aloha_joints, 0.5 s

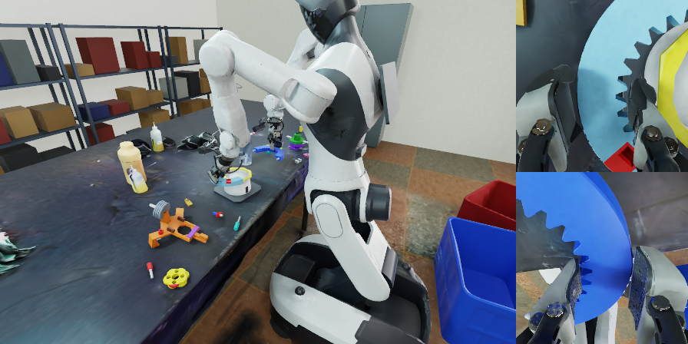R joints 43 -73 -64 -114 96 34 10, 324 -157 140, 0 0 -100, -17 -99 0, 37. L joints 143 69 -103 -118 -66 19 21, 404 227 118, 49 -6 -87, -16 -99 -2, 38. Camera -279 985 684, 46 -75 -47, -85 -53 0
[2.499, 1.201, -1.797, -2.067, -1.149, 0.334, 0.374, 0.31, 0.756, -1.275, -1.109, -1.996, 1.676, 0.602, 0.169, 0.30]

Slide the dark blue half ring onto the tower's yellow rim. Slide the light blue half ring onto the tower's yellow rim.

[2.552, 1.217, -1.818, -2.046, -1.161, 0.345, 0.402, 0.00, 0.756, -1.276, -1.109, -1.996, 1.676, 0.602, 0.169, 0.00]
